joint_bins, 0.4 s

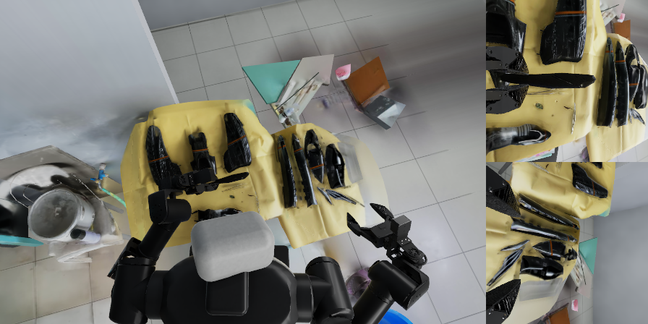R joints 32 -7 -60 -138 -3 43 77, 270 -448 168, 76 31 -57, 36 -93 -2, 92. L joints -3 24 -22 -133 -49 53 -85, 383 86 94, 27 -51 -81, -96 -23 -17, 14. Camera 69 -32 1204, 34 1 -94, 1 -100 0

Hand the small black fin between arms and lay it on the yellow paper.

128 128 128 128 128 128 128 255 71 130 51 141 117 176 126 0
